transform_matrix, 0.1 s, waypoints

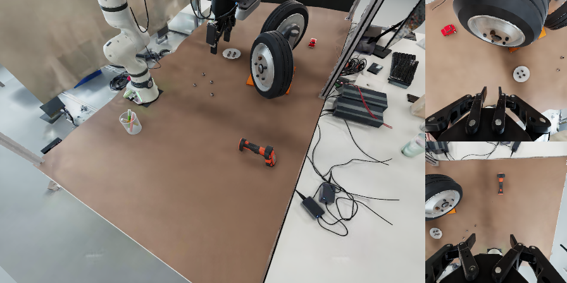R 545 -559 492, -8 -1 -100, -2 -100 1, 87. L 373 338 373, -1 -1 -100, -30 -95 1, 33. Camera 853 -1130 863, -29 48 -83, 87 50 -2
right matrix: 0.997 -0.015 -0.080 0.545 -0.016 -1.000 -0.007 -0.559 -0.080 0.008 -0.997 0.492; gripper: 0.087
left matrix: 0.952 -0.304 -0.011 0.373 -0.304 -0.952 -0.008 0.338 -0.008 0.011 -1.000 0.373; gripper: 0.033

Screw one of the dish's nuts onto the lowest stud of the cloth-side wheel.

left matrix: 0.935 -0.356 0.007 0.321 -0.356 -0.934 -0.018 0.291 0.013 0.015 -1.000 0.325; gripper: 0.034
